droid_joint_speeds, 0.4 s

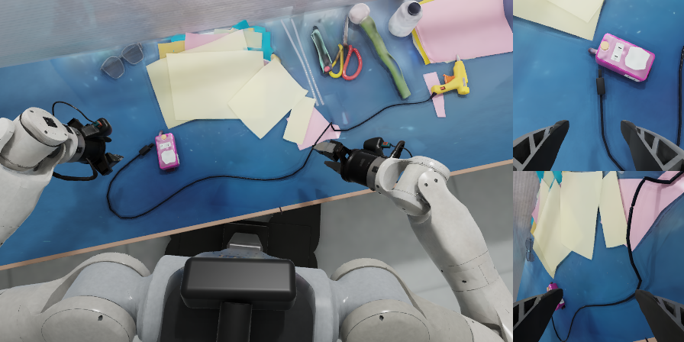R joints -147 -26 129 -134 151 32 -39, 284 -190 152, 37 60 -71, -38 -60 -70, 74. L joints -36 14 41 -122 -15 56 -67, 291 343 138, 13 -17 -98, -80 -61 0, 52. Camera 143 -10 929, 13 -2 -99, 2 -100 3

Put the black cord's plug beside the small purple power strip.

[0.00, 0.00, 0.00, 0.00, 0.00, 0.00, 0.00, 0.09, 0.08, 0.00, -0.08, 0.00, -0.01, -0.01, 0.00, 0.35]
